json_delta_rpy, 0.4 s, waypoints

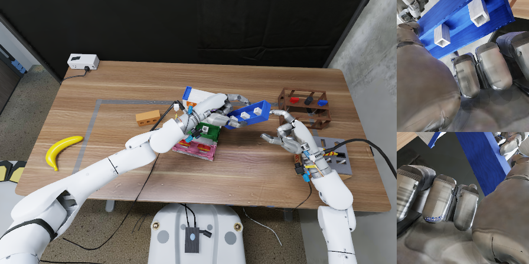R 483 -213 266, 25 95 -20, -97 24 -7, 67, tips -71 -127 231, -69 -207 231, -28 -145 132, -7 -147 129, 13 -153 122. L 520 -150 270, -21 -88 -43, 96 -27 9, 52, tips -72 138 219, -74 203 220, -33 152 123, -12 153 120, 8 159 113. Camera 157 1 848, 46 0 -89, 1 -100 0

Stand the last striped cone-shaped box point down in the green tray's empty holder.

{"right": {"position": {"x": 1.1, "y": -22.6, "z": -61.6}, "rotation": {"roll": -29.6, "pitch": 1.8, "yaw": -0.7}, "grip": 0.74, "thumb": {"thumb_x": 0.3, "thumb_y": -0.7, "thumb_z": 0.0}, "index": {"index_x": 0.3, "index_y": 0.8, "index_z": 0.1}}, "left": {"position": {"x": 82.8, "y": 39.2, "z": -40.1}, "rotation": {"roll": 28.9, "pitch": -5.8, "yaw": -0.1}, "grip": 0.39, "thumb": {"thumb_x": -0.1, "thumb_y": -0.1, "thumb_z": 0.0}}}
